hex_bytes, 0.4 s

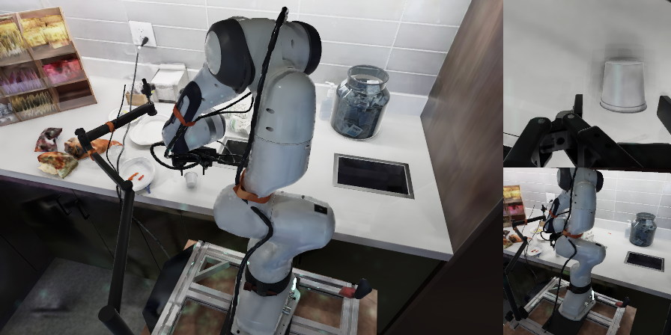R -216 829 805, -12 99 -1, -98 -11 -15, 72. Camera 877, 0 71 71, 100 0 0

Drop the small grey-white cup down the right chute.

8078028618008008002D1
